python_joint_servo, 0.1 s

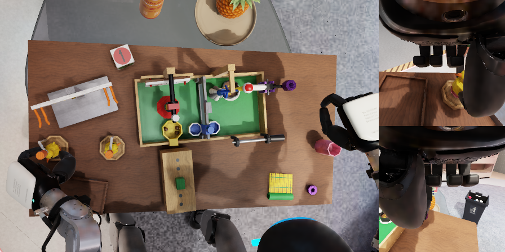R joints -25 -69 -35 12 -37 -38 14, 335 -261 306, 39 12 -91, -88 -24 -41, 0, tips -29 -89 198, -27 -104 208, -11 -72 124, 12 -75 124, 33 -86 130. L joints -24 31 16 -14 -10 63 20, 213 368 198, 45 -10 -89, 20 98 -1, 31, tips 3 78 200, 4 127 207, 10 76 122, 32 81 120, 54 87 122. Camera 314 189 1016, -4 -18 -98, 3 -98 18
right.servo_j([-0.437, -1.213, -0.604, 0.212, -0.654, -0.670, 0.248])
right.gripper.move(0.000)
right.move_thumb(-0.029, -0.089, 0.198)
right.move_index(-0.027, -0.104, 0.208)
right.move_middle(-0.011, -0.072, 0.124)
right.move_ring(0.012, -0.075, 0.124)
right.move_little(0.033, -0.086, 0.130)
left.servo_j([-0.410, 0.537, 0.278, -0.248, -0.171, 1.099, 0.347])
left.gripper.move(0.031)
left.move_thumb(0.003, 0.078, 0.200)
left.move_index(0.004, 0.127, 0.207)
left.move_middle(0.010, 0.076, 0.122)
left.move_ring(0.032, 0.081, 0.120)
left.move_little(0.054, 0.087, 0.122)

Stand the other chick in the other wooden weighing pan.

right.move_index(-0.026, -0.104, 0.208)
left.servo_j([-0.446, 0.533, 0.269, -0.184, -0.168, 1.082, 0.349])
left.gripper.move(0.000)
